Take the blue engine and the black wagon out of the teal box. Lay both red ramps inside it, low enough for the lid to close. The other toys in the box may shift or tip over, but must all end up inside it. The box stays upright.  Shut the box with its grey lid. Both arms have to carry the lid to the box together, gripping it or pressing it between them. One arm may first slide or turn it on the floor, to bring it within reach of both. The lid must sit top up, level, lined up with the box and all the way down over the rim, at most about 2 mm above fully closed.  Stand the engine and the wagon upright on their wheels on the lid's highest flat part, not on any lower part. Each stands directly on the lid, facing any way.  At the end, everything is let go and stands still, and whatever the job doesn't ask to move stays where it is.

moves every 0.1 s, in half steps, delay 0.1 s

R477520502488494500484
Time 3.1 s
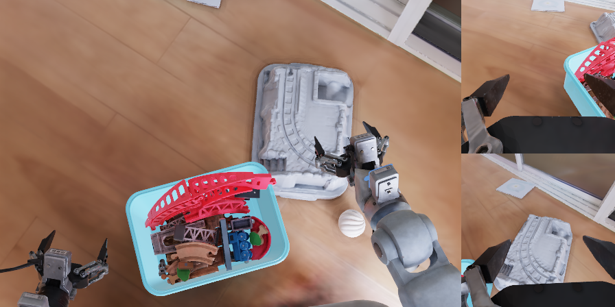C576 R552805336476556579595499530102e607752195 L427808285513559580599499485101e432724144

R453540505474490498484
R462524508482492499488
R460524510484492499480e509516560
R453544505474490498483e565494614
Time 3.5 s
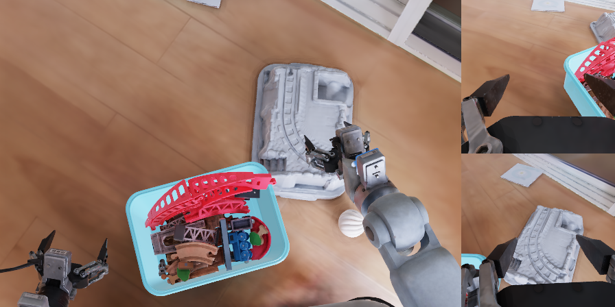C576 R545811336472566569594503535084e607755203 L427808285513559580599499485101e432724144

R464528509482492497488
R470528509483488495480
R449544502474488500483e569460653
R475528514485490494488
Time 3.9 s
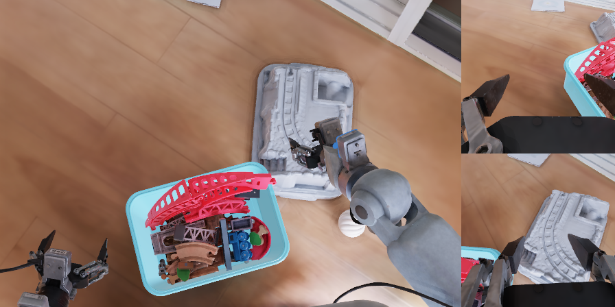C576 R536818336467577555591511540061e618753224 L427808285513559580599499485101e432724144

R470530509483490493480
R455544503472488498483
R472528514485490496488
R481528515487492494480
